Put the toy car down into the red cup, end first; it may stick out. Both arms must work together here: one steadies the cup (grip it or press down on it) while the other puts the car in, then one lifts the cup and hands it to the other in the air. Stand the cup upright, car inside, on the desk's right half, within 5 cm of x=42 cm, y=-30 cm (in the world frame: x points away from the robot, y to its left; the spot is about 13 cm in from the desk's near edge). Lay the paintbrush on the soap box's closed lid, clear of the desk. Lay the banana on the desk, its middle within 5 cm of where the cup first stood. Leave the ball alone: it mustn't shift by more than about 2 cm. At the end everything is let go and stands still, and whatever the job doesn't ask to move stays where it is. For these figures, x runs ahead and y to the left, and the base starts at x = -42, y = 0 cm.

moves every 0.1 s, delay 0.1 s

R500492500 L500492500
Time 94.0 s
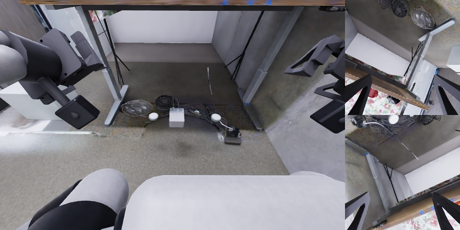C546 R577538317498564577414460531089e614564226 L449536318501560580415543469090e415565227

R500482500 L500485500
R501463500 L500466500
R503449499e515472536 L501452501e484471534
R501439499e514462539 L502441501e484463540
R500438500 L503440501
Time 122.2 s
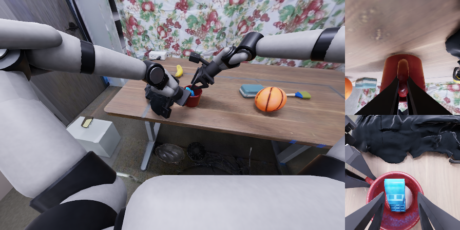C545 R524573380437577513517497598046e596514298 L517588368544576547427499569009e436511297

R502487494
R501489493497498501500
R501489494
R501490495
R502490495
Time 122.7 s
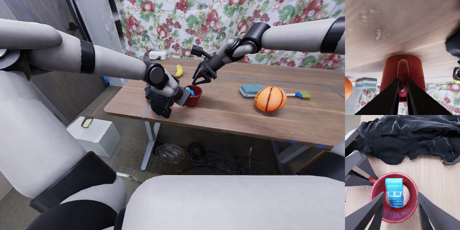C545 R525569379437576513517498599046e596511296 L517588368544576547427499569009e436511297

R502491495
R502490495
R500493495
R500496495
R500499495
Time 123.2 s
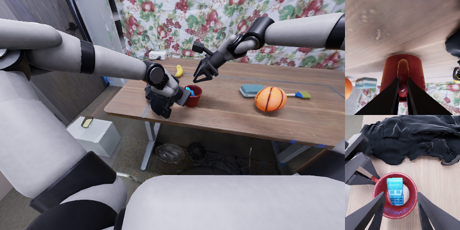C545 R525566379437576513517498599046e596510295 L517588368544576547427499569009e436511297

R500499495
R500498495
R500499495
R500498497
R500498498
R500498499
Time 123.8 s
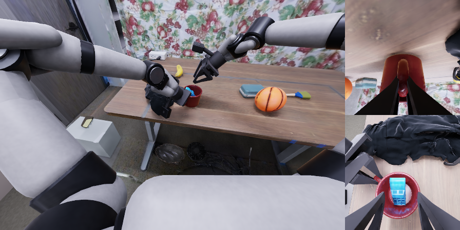C545 R525566378436576510516500599046e596510295 L517588368544576547427499569009e436511297

hold
hold
hold
R503498498499502498479 L500493500
R507497497498504497478 L500487500
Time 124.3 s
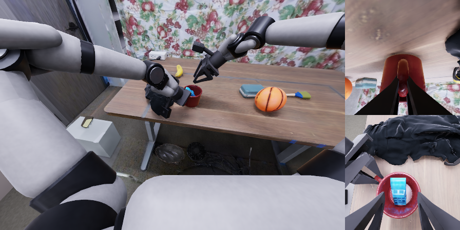C545 R526566378437577510517501599037e597509295 L517588368544577547427500569009e436511296

R515493495498509495488 L503479498
R521493492497512493500 L507472497
R527492493497515490500 L516470493
R529490495497517489500 L522472489503501498492
R529490495497517489500 L524479483
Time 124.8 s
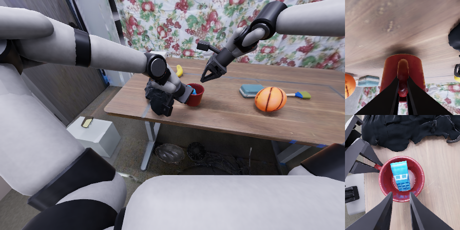C545 R535563371449585512535508593024e598503290 L520582363544578545427501569009e437508295

R530490494498517489500 L524481484e501497498
R531491494497517489500e502491492 L525481483503500500492e501499499
R530491493497516489500e500492494 L524482483
R519494499500509493500 L514490490
R516493500501508493500 L515489491
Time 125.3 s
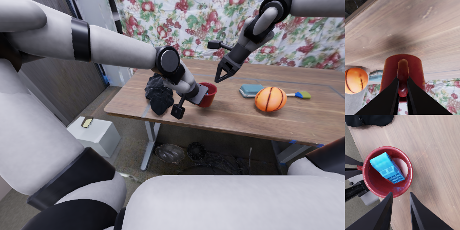C545 R547560366466593513558509581024e598498287 L530577353543578544428501569009e438506294

R519494499499510492500 L516486492503500499492
R521494498499511491500 L518483491503500498492e501500500
R515496502501506494500 L511487496503500498492e499504500
R513496502501505495500 L509491497
R513497501500506495500 L508492497
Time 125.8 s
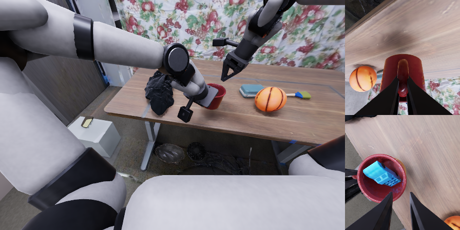C545 R553558363474596512567508574024e597496286 L534575349544578545428501569009e439506295

R514497502501506494500 L509490496
R512497503502505494500 L509489497
R513498502501505495500 L509490497
R512498502501505495500 L510488498503500499492e501501501
R513497503501505495500 L510488498503500499493e501502501
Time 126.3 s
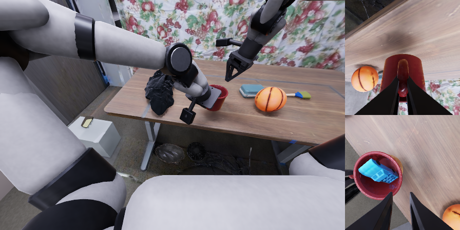C545 R556557361479597511572507569024e596494285 L537573347544578545428500569009e439506295

R510497503501503495500 L507490499
R508498505502502496500 L504494501
R506499505502501497500 L504492501
R506499505502501497500 L504492502
R506499504502501497500 L503492502
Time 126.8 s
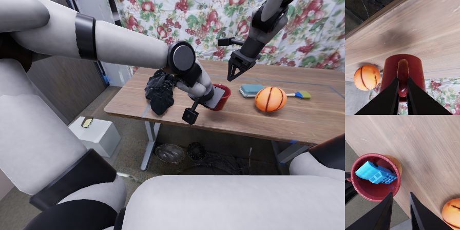C545 R557557361481598511574506567024e596494285 L538573346544578545428500569009e440506295

R505500504502501497500 L503492502
R505499504502501498500 L502494502
R503499502 L502495502
R502499501 L502496502
L501497501
